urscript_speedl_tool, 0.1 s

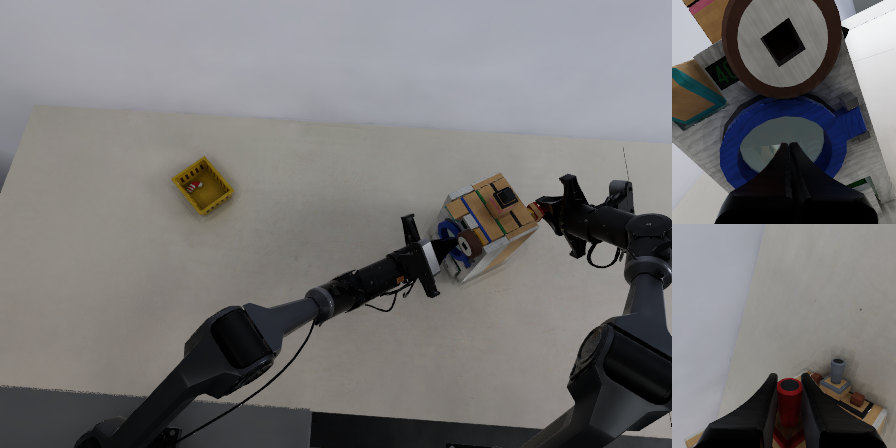R 409 834 388, -32 70 63, 32 71 -63, 17. L 225 860 324, 88 14 45, 33 50 -80, 0. Camera 966, 0 92 39, 100 0 0

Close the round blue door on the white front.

speedl(in_tool([-0.003, -0.064, 0.021, 0.00, 0.00, 0.00]), a=5) # right
rq_move(255) # right
speedl(in_tool([0.000, 0.000, 0.000, 0.00, 0.00, 0.00]), a=5) # left
rq_move(255) # left
